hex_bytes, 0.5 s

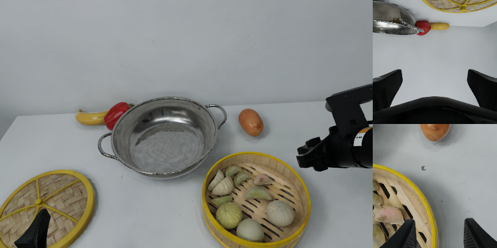R 216 397 322, -19 76 62, 95 -1 30, 35. L -291 358 176, -3 20 98, -100 3 -4, 100. Camera 551, -5 70 72, 100 7 0

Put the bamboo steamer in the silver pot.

7A679E98F8526F27F0A99800800800800800800000
